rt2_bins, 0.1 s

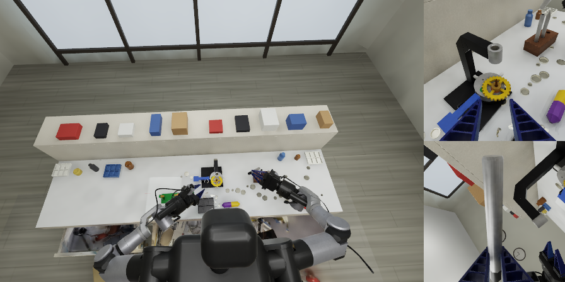R 423 -229 236, 63 77 -10, -55 35 -76, 14. L 361 65 190, 61 -70 -37, -76 -65 -1, 34. Camera 31 19 1317, 49 -2 -87, -5 -100 0

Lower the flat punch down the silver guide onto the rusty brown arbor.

0 129 139 133 137 137 130 255 128 128 128 128 128 128 170
